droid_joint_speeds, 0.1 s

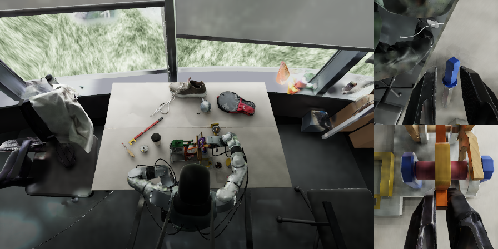R joints -80 -41 89 58 50 -16 73, 335 -93 51, -8 63 -77, 99 13 0, 10. L joints -42 59 -52 -49 46 -74 -77, 99 100 32, 6 -18 -98, 89 45 -2, 22. Camera -92 37 1154, 46 1 -89, 7 -100 2

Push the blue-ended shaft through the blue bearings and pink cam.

[0.00, 0.00, 0.00, 0.00, 0.00, 0.00, 0.00, 1.00, 0.01, 0.00, -0.08, 0.03, 0.26, 0.02, 0.20, 0.74]
